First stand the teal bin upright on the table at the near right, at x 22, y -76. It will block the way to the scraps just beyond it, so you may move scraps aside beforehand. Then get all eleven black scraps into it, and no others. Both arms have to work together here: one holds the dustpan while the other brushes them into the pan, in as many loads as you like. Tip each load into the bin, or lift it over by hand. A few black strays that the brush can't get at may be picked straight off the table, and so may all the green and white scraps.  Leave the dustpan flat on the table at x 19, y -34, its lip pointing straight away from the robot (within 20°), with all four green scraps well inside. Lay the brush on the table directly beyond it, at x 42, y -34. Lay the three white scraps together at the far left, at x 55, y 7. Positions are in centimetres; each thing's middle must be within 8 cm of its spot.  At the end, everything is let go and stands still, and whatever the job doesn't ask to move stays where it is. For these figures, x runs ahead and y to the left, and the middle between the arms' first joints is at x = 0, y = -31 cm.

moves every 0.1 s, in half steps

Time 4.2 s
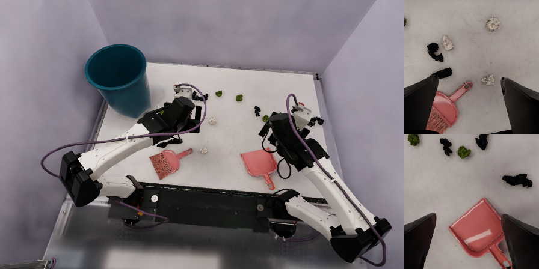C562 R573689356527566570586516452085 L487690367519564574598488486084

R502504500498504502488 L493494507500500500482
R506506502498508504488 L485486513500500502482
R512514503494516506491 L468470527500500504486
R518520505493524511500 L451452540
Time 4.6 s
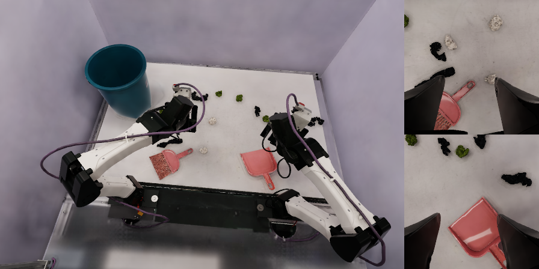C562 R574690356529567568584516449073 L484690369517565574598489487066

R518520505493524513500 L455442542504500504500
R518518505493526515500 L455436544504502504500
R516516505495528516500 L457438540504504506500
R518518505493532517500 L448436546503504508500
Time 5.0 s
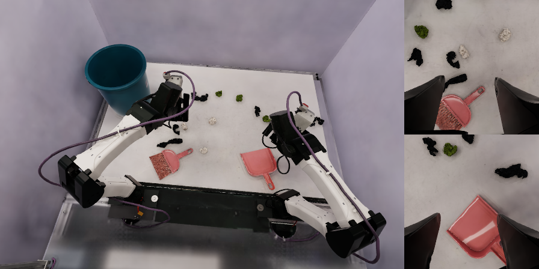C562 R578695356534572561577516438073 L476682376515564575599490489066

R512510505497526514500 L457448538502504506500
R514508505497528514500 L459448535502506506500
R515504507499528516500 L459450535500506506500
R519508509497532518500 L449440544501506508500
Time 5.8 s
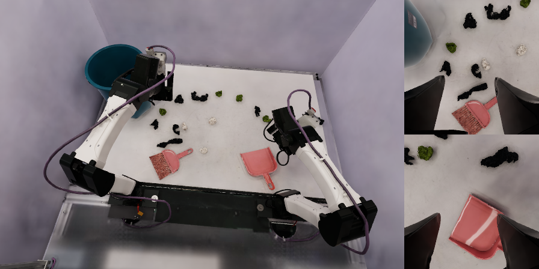C562 R584702356539580545558517421073 L463669388511565575599495490066

R513496511499526514500 L459448535502504506500
R513498511499528514500 L458452531502504506500
R515498511499530514500 L456450532500504506500
R519502515497534516500 L443442541502502506500
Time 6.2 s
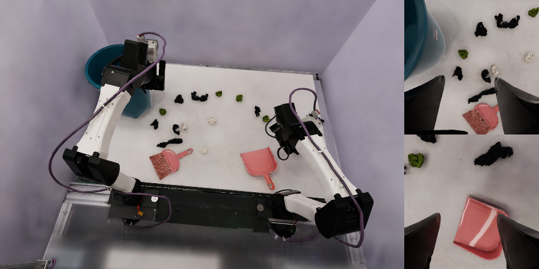C562 R587706356540584536545516412073 L454661395507564576600498492066

R513500511499526514500 L454454532
R515502511499530514500 L450464524502496504500
R517504511497534516500 L443470519500490504500
R519504513497534514500 L444468523502488502500
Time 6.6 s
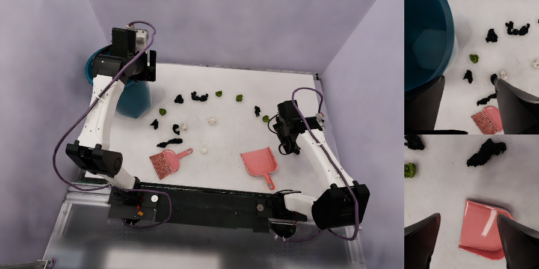C562 R591709356539588527531515406073 L445656400502564577600500497066

R523510512495538516500 L428476522504476500500
R521512512495540518500 L421490514504468500500
R519504511497534516500 L435492509504472500500
R519508513495538516500 L425494510506464498500
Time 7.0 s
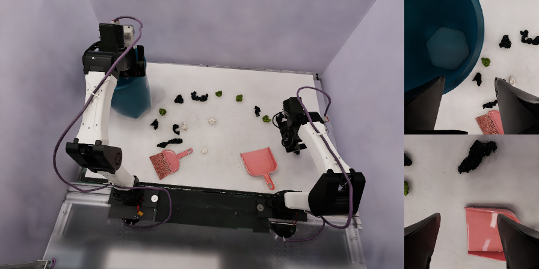C562 R595714357537592516513512402073 L435655402493564576600500509066

R519510511493540519500 L417496513508458497500
R517506511495534516500 L427498514508462497500
R521512510493538517500 L417498517510456497500
R521512508493538519500 L413494521512454499500
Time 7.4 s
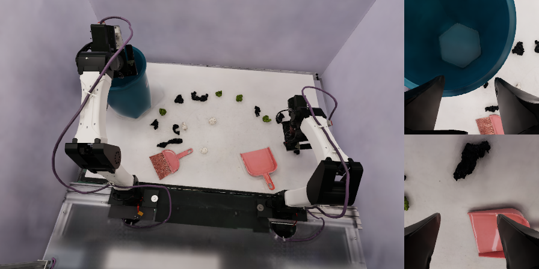C562 R598718357532595507496508400073 L424657402481565574597500526066

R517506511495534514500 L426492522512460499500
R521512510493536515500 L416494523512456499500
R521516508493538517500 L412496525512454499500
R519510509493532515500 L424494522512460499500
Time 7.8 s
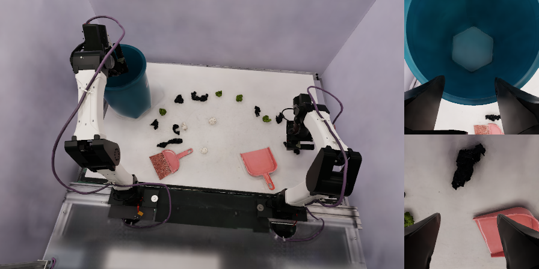C562 R602722358525597498480503402073 L413659403467565569590499543066

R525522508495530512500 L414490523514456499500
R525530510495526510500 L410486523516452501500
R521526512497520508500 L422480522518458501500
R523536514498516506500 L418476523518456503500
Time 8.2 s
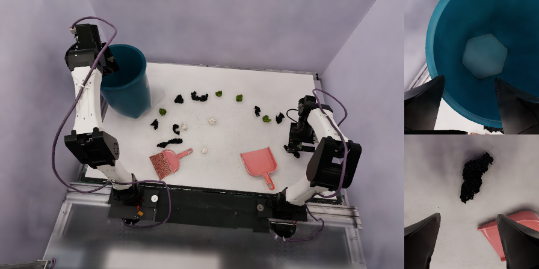C562 R605728357520598491469497405073 L401662404456565562580498559066

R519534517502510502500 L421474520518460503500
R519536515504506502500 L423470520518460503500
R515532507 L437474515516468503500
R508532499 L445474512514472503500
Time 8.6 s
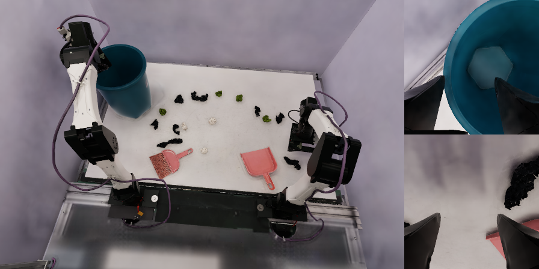C562 R608732359519598492465499406073 L392662406447564556571496571066

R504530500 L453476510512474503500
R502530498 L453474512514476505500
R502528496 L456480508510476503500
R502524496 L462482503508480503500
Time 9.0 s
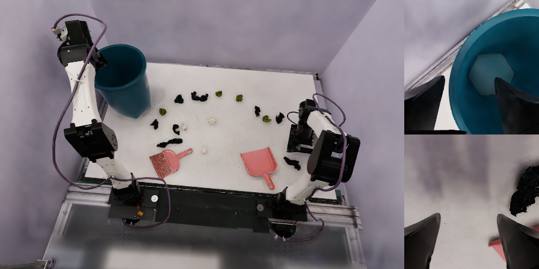C562 R608736360519598493465500406073 L388661407443562553565495576066

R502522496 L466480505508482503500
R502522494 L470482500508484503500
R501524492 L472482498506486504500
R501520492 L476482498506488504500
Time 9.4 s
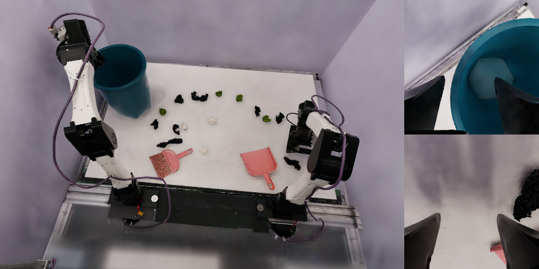C562 R608739360519598493465500406073 L386661408441561552562494578066

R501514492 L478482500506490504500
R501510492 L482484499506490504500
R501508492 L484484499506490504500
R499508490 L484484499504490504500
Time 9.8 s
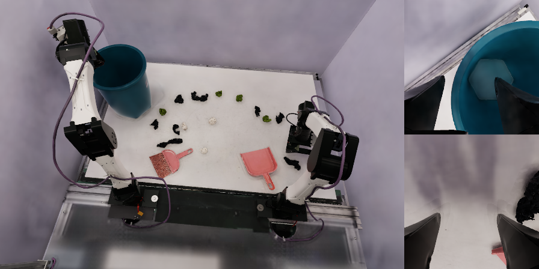C562 R609739361519598494465501406073 L385661408440561551561494579066

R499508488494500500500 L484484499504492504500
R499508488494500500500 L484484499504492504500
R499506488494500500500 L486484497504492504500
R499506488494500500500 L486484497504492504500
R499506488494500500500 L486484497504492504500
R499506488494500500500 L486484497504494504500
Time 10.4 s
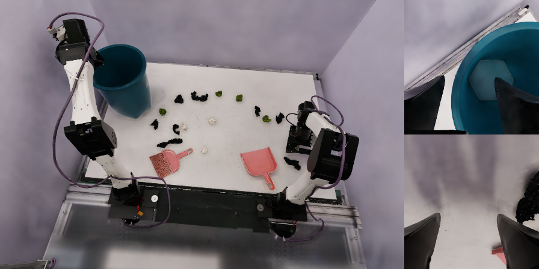C562 R609739361519598494465501406073 L385661408440561551561494579066

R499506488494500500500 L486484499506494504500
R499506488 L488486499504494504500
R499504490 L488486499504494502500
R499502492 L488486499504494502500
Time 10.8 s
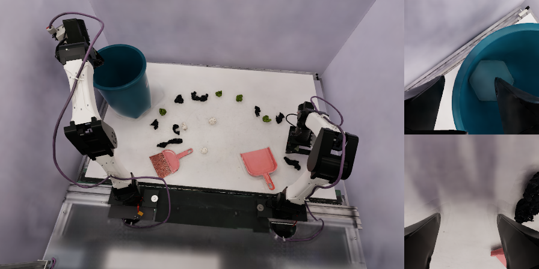C562 R608740360519598493465500406073 L385660408439561551560494580066

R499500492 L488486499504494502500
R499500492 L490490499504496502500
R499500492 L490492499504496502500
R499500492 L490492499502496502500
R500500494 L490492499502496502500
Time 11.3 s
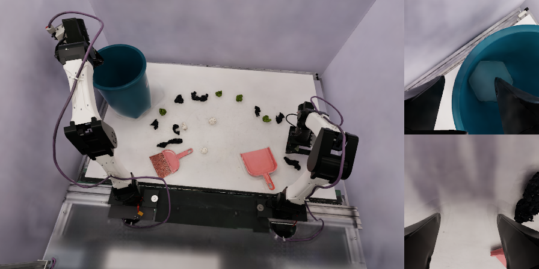C562 R608740360519598493465500406073 L385660408439561551560493580066

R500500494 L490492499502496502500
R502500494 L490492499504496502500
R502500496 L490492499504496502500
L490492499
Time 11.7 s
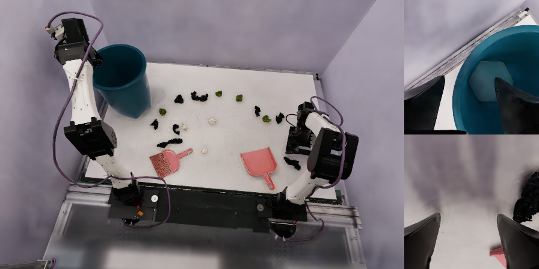C562 R608740360518598492465499406073 L384660407439561551560493580066

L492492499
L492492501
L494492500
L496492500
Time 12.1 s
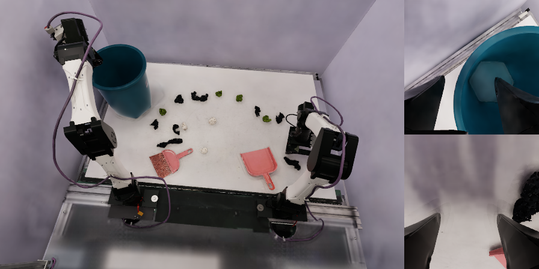C562 R608740360518598492465499406073 L384660407439561551559493580066

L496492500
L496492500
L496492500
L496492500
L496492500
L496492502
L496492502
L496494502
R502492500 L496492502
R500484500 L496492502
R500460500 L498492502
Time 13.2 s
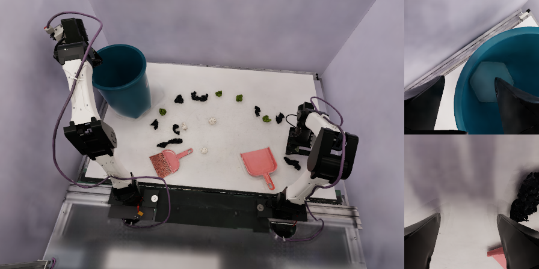C562 R608740358518598490465497406073 L383660407438560550559493581066

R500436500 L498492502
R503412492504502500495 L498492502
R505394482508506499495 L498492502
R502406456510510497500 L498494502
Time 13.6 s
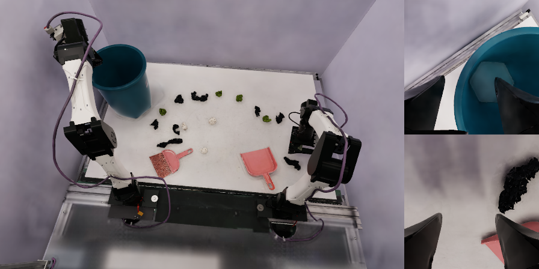C562 R608732355518598488464496407069 L383660407438560550559493581066

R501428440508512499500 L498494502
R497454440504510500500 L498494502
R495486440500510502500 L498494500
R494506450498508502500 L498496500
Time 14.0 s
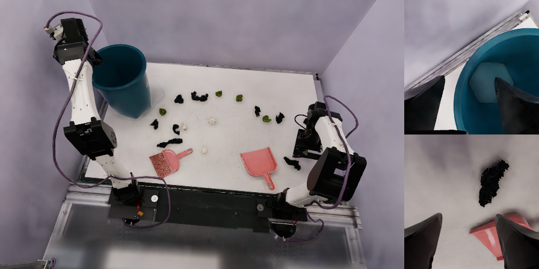C562 R609726347518598489460497408069 L383660407438560550559493581066

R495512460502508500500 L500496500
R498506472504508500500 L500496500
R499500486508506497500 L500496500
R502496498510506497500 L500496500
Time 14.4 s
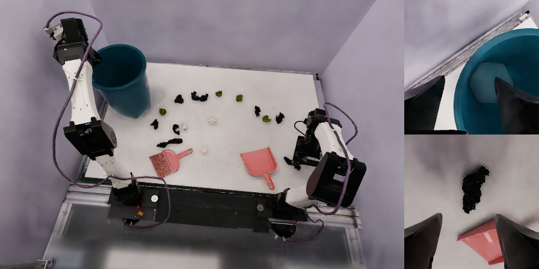C562 R608728340517598486458494409069 L383660407438560550559493581066

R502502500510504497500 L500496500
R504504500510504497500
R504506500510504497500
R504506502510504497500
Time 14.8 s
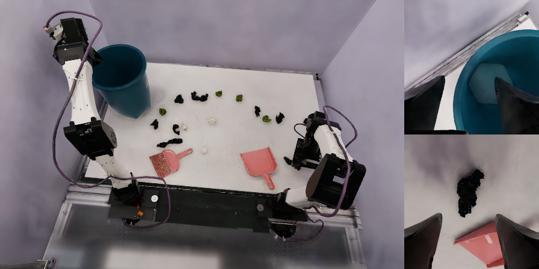C562 R608730338516598485457494410069 L383659408438559551559492581066

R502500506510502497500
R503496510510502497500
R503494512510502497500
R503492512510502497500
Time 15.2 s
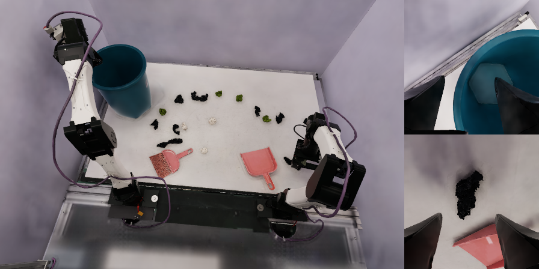C562 R608731338517598486457494410069 L383660408438560551559493581066

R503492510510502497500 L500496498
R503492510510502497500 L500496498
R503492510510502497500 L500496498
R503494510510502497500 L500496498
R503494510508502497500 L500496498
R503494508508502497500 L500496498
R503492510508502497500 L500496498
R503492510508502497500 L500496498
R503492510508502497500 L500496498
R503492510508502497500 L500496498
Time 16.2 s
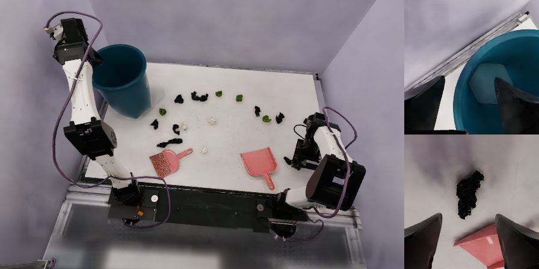C562 R608730338517598486457495410069 L383660408438560551558493581066

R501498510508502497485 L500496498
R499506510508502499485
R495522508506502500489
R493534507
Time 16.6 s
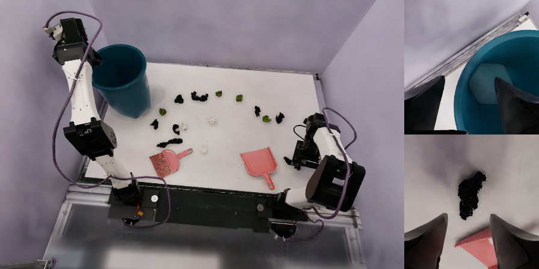C562 R608731339517598488457496410054 L383659407438559551558492581066

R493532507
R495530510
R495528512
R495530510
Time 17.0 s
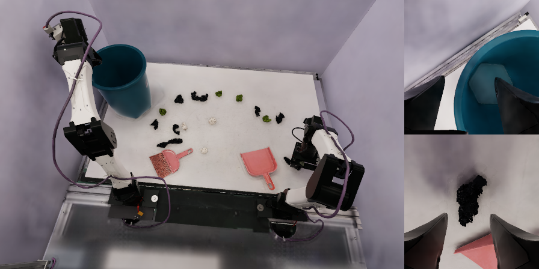C562 R608735339518598489456497410054 L383659407438559551558492581066

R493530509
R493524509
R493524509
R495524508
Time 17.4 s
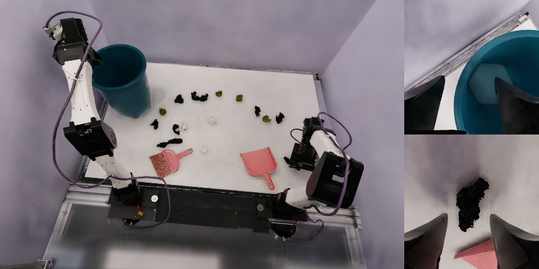C562 R608738339518598489456498410054 L383659407437559551558492581066

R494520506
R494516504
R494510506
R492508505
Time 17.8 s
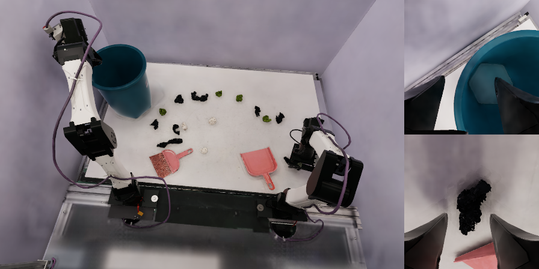C562 R608739339518598489456498410054 L383659407437559551558492581066

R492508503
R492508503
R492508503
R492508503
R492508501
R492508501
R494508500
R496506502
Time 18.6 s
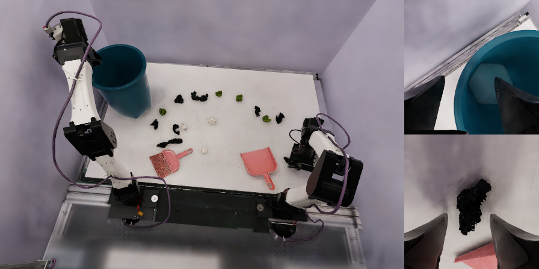C562 R608740340518598489456498410054 L383659407437559551558492581066

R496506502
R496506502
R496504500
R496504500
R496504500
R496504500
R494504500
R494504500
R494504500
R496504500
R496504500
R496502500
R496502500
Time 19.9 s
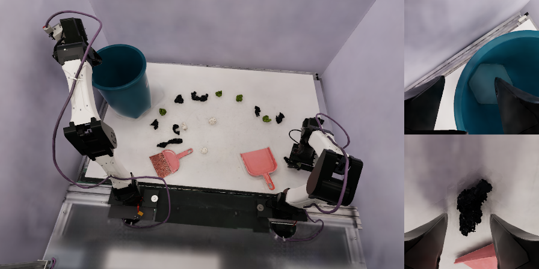C562 R608740340518598489456498410054 L383659407437559551558492581066

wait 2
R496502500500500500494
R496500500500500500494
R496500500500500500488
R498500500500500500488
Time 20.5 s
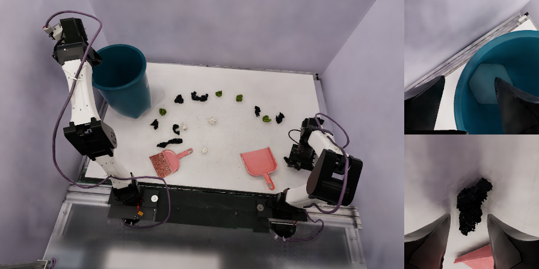C562 R607740340518598489456498410043 L383659407437559551558492581066

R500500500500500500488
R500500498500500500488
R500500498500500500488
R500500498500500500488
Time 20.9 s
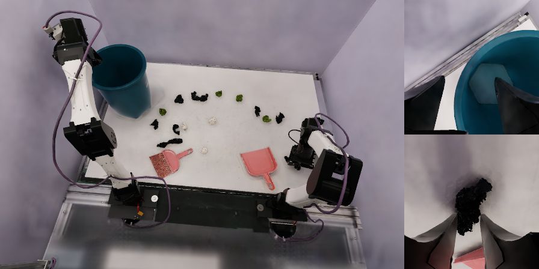C562 R607740340518598489456498410026 L383659407437559551558492581066

R500500500500500500490
R500500500502500500494
hold
hold
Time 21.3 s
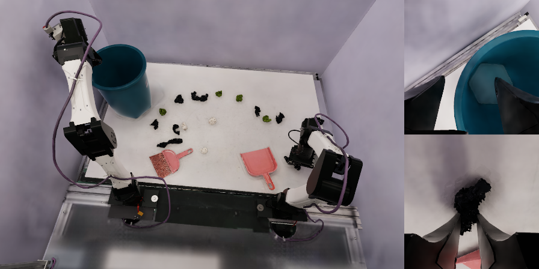C562 R607741340518598489456498410019 L383659407437559551558492581066

hold
hold
R500498502500500500495
R500496502500500500495
R500496502500500500495
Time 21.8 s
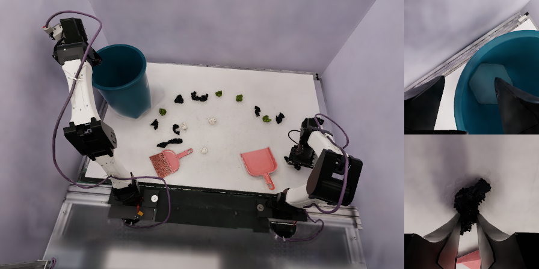C562 R607741340518598489456498410019 L383659407437559551558492581066

R500496502500500500508
hold
hold
hold
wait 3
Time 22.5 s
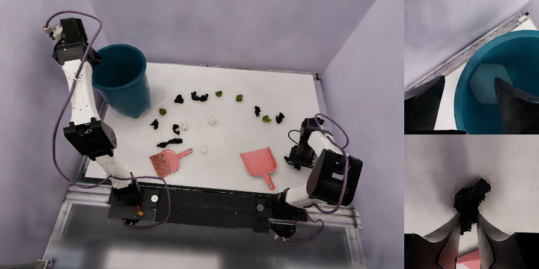C562 R607741339518598489456498410019 L383659407437559551558492581066

hold
R500498502
R500498504
R502498504
R502498504
R502498504
R502498504
R502498504
R500490504
R502482504
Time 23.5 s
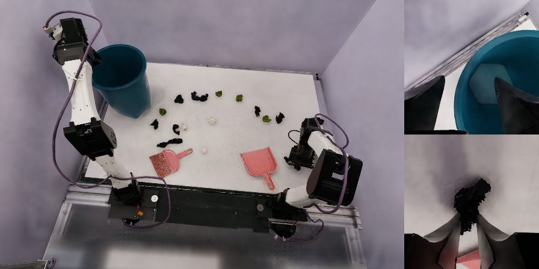C562 R607741339518598488456497410018 L383659407437559551558492581066

R500458504
R498438504
R481420514502494500500
R466414521500488502500
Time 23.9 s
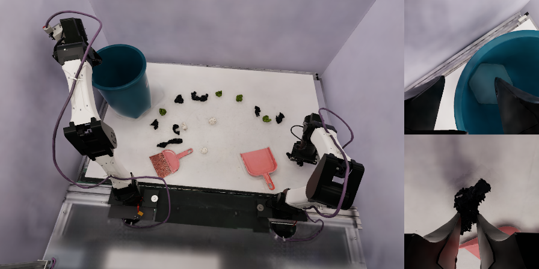C562 R607732342519598491457500410018 L383659407437559551558492581066

R442434529496480502500
R432454532494478502500
R428474532492478503500
R429492536490478503500
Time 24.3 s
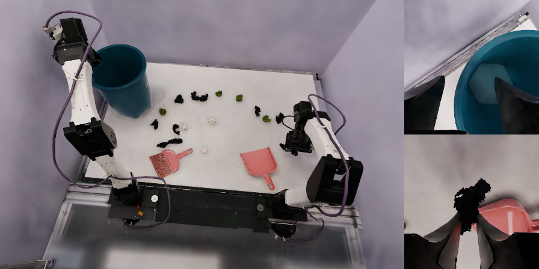C562 R597723350520598495470501404018 L383659407437559551558492581066

R429500542492478503500
R428504548496476502500
R445504537496484502500
R445504541498484502500
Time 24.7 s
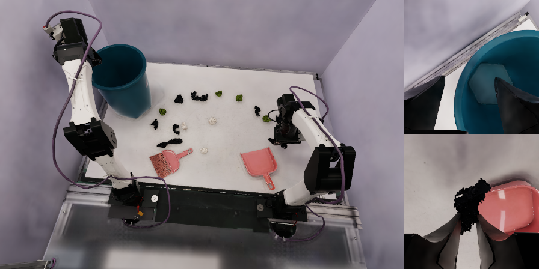C562 R586722357520598496483500401018 L383659407437559551558492581066

R441504543498482502500
R428504552498476502500
R441506541496480502500
R443506541496480502500
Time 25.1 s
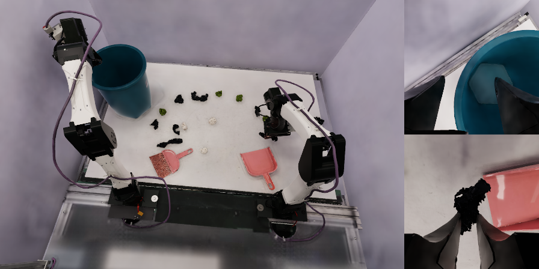C562 R576722365521598499494500400018 L383659407437559551558492581066

R443506541496480500500
R430504550496474500500
R439506539496476500500
R443508539494476500500
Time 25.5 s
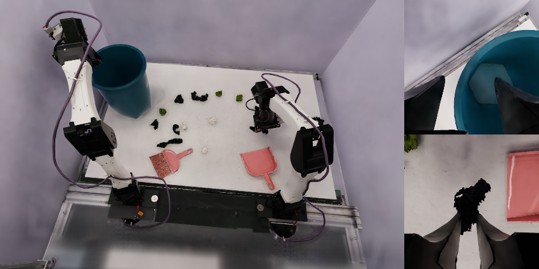C562 R566722374520598502504501400018 L383659407437559551558492581066

R445508537494474500500
R434506547494468500500
R443508535494472500500
R442518533494472498500
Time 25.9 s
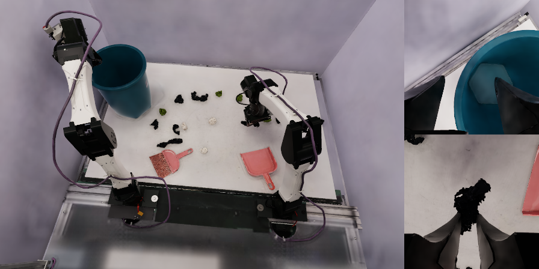C562 R557722382520598504516501401018 L383659407437559551558492581066

R446526532492474499500
R445528537494476498500
R446544532494478498500
R460552521494484498500
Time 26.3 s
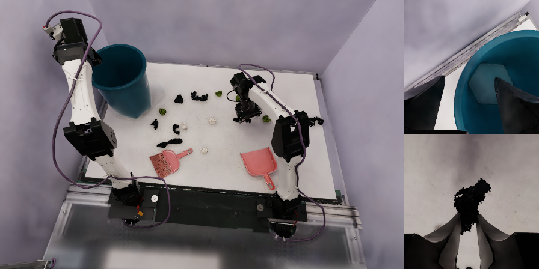C562 R548726388520598505525500403018 L383659407437559551558492581066

R471552516494488498500
R479550518498490500500
R483544517500492502500
R485538515502494502500
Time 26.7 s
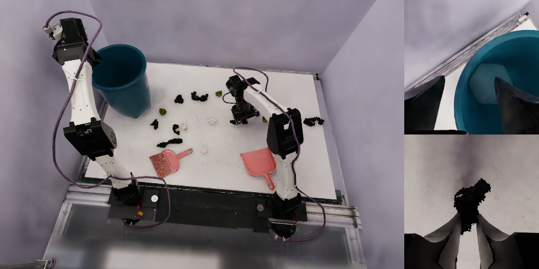C562 R546731389520598504527498404018 L383659407437559551558492581066

R489538511500494502500
R490538505498494500500
R494540500496494500500
R496542496496494498500
